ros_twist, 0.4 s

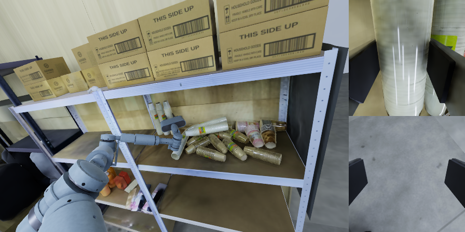R 564 -420 -286, 57 -2 -82, 0 -100 3, 88. L 635 915 162, 45 89 -3, -89 45 0, 45. Base. Head 54 32. Camera 145 33 613, 47 78 -41, 77 -59 -24

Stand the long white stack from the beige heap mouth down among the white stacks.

right_twist: {linear: {x: 0.000, y: 0.000, z: 0.000}, angular: {x: 0.00, y: 0.00, z: 0.00}}
right_gripper: {position: 0.087}
left_twist: {linear: {x: -0.003, y: 0.003, z: -0.005}, angular: {x: 0.01, y: -0.01, z: 0.01}}
left_gripper: {position: 0.061}
cmd_vel: {linear: {x: 0.000, y: 0.000}, angular: {z: 0.000}}
head: {pan: 0.00, tilt: 0.00}
